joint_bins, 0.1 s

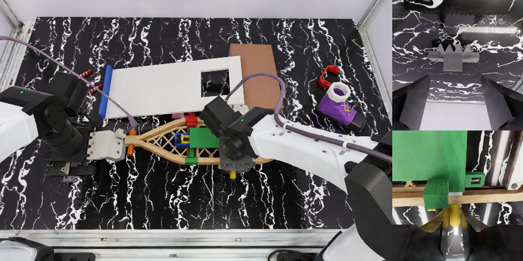R joints 40 100 60 -41 11 38, 237 -115 21, 24 -6 -97, 2 -100 6, 15. L joints -16 84 57 -61 0 74, 238 276 82, 3 -2 -100, -100 -2 -3, 70. Camera -10 -11 724, 45 -1 -89, 0 -100 1

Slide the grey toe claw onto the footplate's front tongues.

128 128 128 128 128 128 26 128 128 128 128 128 128 207
